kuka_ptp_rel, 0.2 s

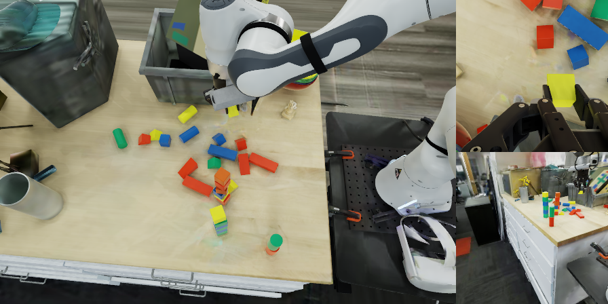R joints -8 7 -4 -119 -2 123 58, 536 -124 144, -8 -2 -100, 94 33 -8, 29. Camera 508 364 824, 4 -45 -89, -100 -8 0

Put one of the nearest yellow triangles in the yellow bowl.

PTP_REL {A1 -0.78, A2 -2.29, A3 -0.61, A4 -2.18, A5 -0.73, A6 -0.35, A7 -4.10}
GRIP(0.0)
